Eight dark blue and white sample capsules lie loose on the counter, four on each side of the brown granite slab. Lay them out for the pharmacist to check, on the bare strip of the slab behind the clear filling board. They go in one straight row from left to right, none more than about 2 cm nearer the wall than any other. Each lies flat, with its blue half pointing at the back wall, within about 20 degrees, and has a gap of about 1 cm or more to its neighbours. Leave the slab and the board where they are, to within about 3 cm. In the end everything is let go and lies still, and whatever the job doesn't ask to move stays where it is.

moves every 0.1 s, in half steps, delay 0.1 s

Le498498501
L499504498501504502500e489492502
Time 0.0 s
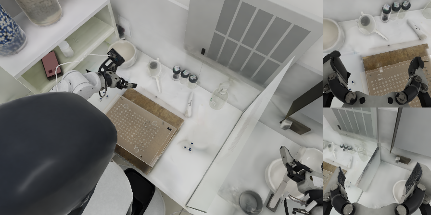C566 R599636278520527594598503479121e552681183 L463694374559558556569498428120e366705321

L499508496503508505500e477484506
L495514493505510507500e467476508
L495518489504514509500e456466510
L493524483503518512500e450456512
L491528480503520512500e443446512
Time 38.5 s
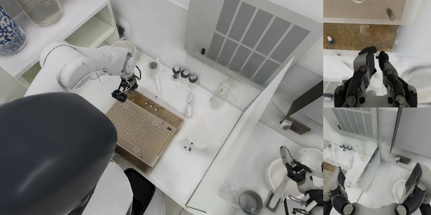C566 R599636278520527594598503479121e552681183 L459741382500600500413500549004e433620333

L578518444499514498497
L550528463500508500497
L530534480
L512530492
L508524494
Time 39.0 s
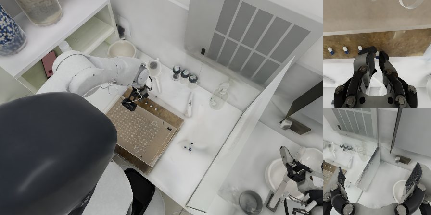C566 R599636278520527594598503479121e552681183 L473746371499600500419499558004e440624328

L506514498499500498516e492510513
L506506498499500498516e491504511
L506500498498500497512
L506500498
L504500499
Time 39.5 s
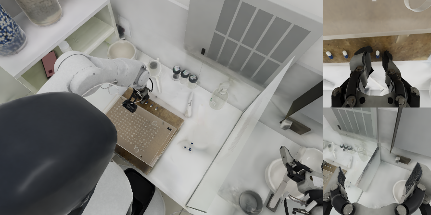C566 R599636278520527594598503479121e552681183 L473748371499600500419499558019e440626329

hold
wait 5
L500484500
L500470500
L487440506
L473418511
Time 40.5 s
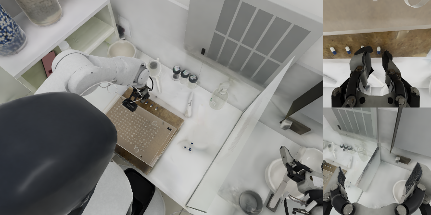C566 R599636278520527594598503479121e552681183 L474744370500600499419501559019e438622329

L443414527
L419424538
L406440540
L412448538
L433464526
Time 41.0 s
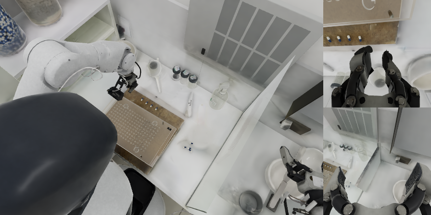C566 R599636278520527594598503479121e552681183 L459727377501600499419501559019e429609327

L455476519
L476490507
L488496503
L494500499
L496500501
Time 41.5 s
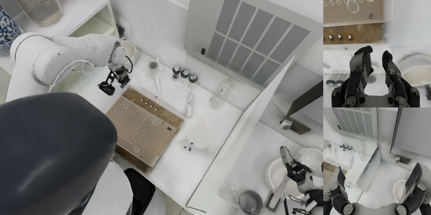C566 R599636278520527594598503479121e552681183 L451723380501600499419501559019e425606328

L496500501
L496498501
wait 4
R501496497499500498500e501496497
R502488492495502493500e501482487
R503474483492506488500e501462473
R501462477488508482500e500442464
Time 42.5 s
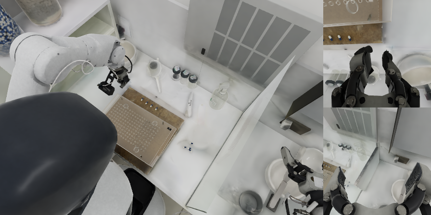C566 R599635277522528594597500478121e552677181 L451723380500600499419501558019e424605328

R496450476483508475500e498422458
R489438481480506470500e495404457
R478432493476506468500e491390462
R467428505474504465500e485378471
R454432522470502463500e479372483
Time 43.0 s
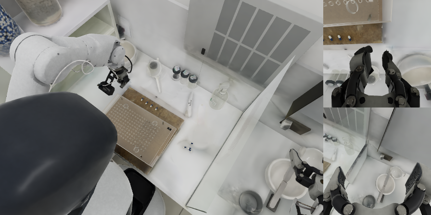C566 R596620273535536587593473474121e550656172 L451723380500600499419501558019e424605328

R442436535470500463500e472368495
R430442550470496463500e467370508
R422458563468492464500e463376523
R418472571467490466500e462386533
R420486571471490471500e462400540
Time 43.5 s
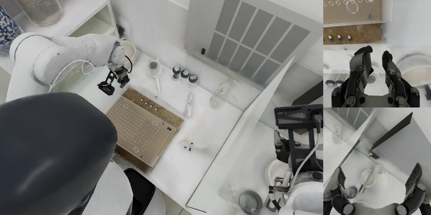C566 R580606284545544577579440488121e543625172 L451723380500600499419501558019e424605328

R426496570476490475500e464418544
R436504558478492479500e469434540
R448510545483492485500e476452533
R469508529490494492500e485472520
R487504513e494488509
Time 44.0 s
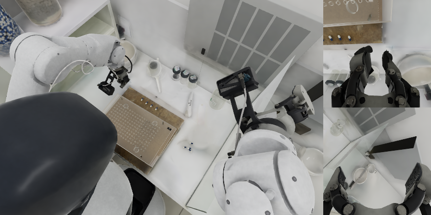C566 R564605298548549572567426505121e536608181 L451723380500600499419501558019e424605328

R498502504
hold
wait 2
R497510509497498499500e497494507
R490542531488494501500e492482520
R481590557475488502500e484464545
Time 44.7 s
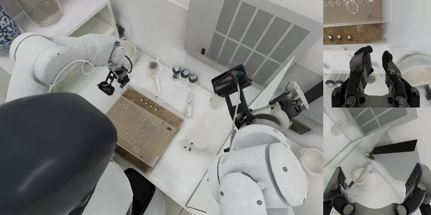C566 R563607301547551572566426509121e534605184 L451723380500600499419501558019e424605328

R471638575463482506500e477452569
R464682578454478510500e471446592
R459716567447478514500e464448614
R453738544443480519500e458456633
R449746518443482522500e453470644
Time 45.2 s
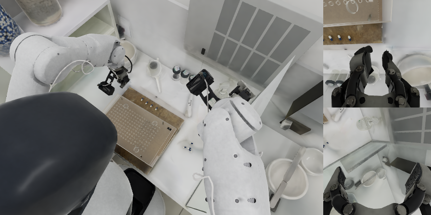C566 R552646318529577557567441545121e527595204 L451723380500600499419501558019e424605328

R448742492446486524500e447486650
R448726470449492525500e443504650
R450700452454496524500e442520642
R456670446460498520500e441532627
R463636445467502515500e443538609
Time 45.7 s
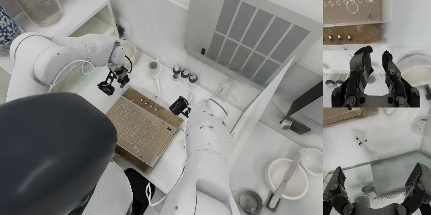C566 R537701315503597522570482569121e514594238 L451723380500600499419501558019e424605328

R467606452475502512500e450538587
R478574464482502510500e462532562
R489544476489502505500e477522537
R499518488e490510514
R502504496
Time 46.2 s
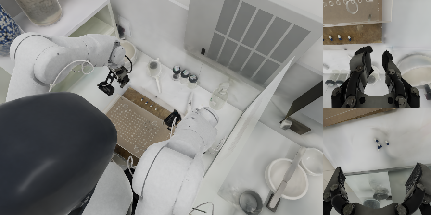C566 R530721306494600506572500570121e504601255 L451723380500600499419501558019e424605328

hold
hold
hold
R505514494499504498460
R509528489496508498460
R520556476493516497460e546522510
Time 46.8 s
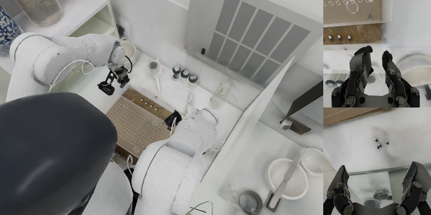C566 R531722306495600506573500568100e505602256 L451723380500600499419501558019e424605328

R531578467494522495460e561534514
R527588465493526497460
R525590461491524497460
R523568470493518497471
R515546480494512499484e538530506
